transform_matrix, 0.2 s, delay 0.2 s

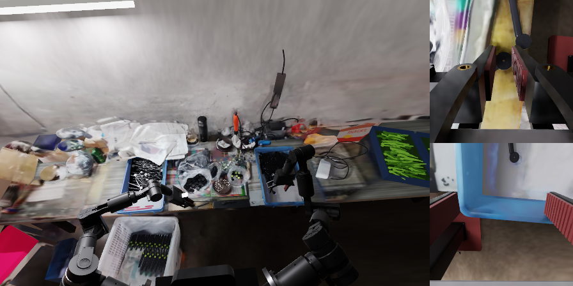R 450 -429 146, 2 1 -100, 2 -100 -1, 86. L 474 94 24, 5 -47 -88, -100 -9 0, 18. Camera -100 -36 1290, 64 -4 -77, -9 -100 -2
right matrix: 1.000 0.020 0.020 0.450 0.020 -1.000 0.010 -0.429 0.020 -0.010 -1.000 0.146; gripper: 0.086
left matrix: 0.079 -0.996 0.047 0.474 -0.877 -0.092 -0.471 0.094 0.473 -0.004 -0.881 0.024; gripper: 0.018

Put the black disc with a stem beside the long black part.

right matrix: 1.000 0.019 0.020 0.448 0.019 -1.000 0.010 -0.431 0.021 -0.010 -1.000 0.145
left matrix: 0.074 -0.996 0.044 0.474 -0.878 -0.086 -0.470 0.094 0.472 -0.004 -0.881 0.021; gripper: 0.014
